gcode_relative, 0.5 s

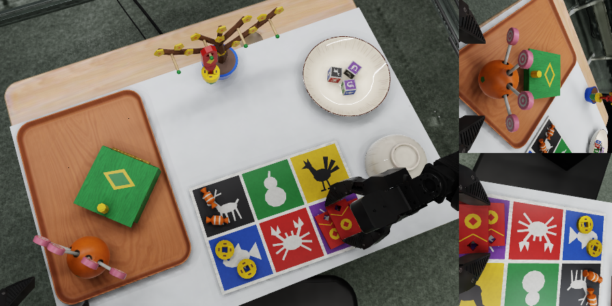R 248 -171 29, -16 38 -91, 92 39 0, 67. L 129 320 90, 68 -29 -68, -39 -92 0, 95. Camera 150 39 877, 26 0 -96, -1 -100 0

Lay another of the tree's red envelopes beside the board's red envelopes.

T1 G91 G1 X0.2 Y-0.4 Z-4.7 A0.0 B0.0 C0.0 S27.0
T2 G91 G1 X0.0 Y0.0 Z0.0 A0.0 B0.0 C0.0 S94.6
